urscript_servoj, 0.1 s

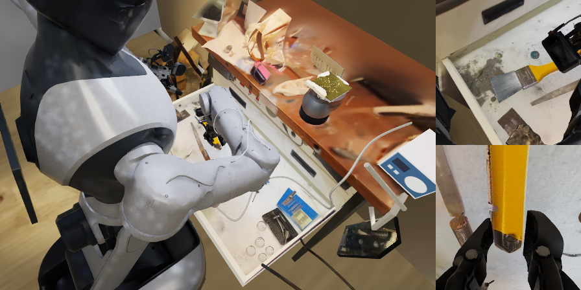R joints -21 -90 -6 -72 -28 2 77, 329 76 30, 0 2 -100, 97 -23 0, 32. L joints 39 7 11 -120 31 1 32, 327 294 195, 76 -55 -34, -59 -81 0, 120. Camera -25 -457 933, 32 47 -82, 83 -56 0
servoj([-0.3689, -1.5651, -0.1015, -1.2593, -0.4934, 0.0298, 1.3427]) # right
rq_move(188) # right
servoj([0.6733, 0.1161, 0.1870, -2.0920, 0.5447, 0.0182, 0.5660]) # left
rq_move(1) # left

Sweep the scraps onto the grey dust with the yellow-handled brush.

servoj([-0.3127, -1.5752, -0.1601, -1.2665, -0.4196, 0.0479, 1.3202]) # right
rq_move(255) # right
rq_move(0) # left
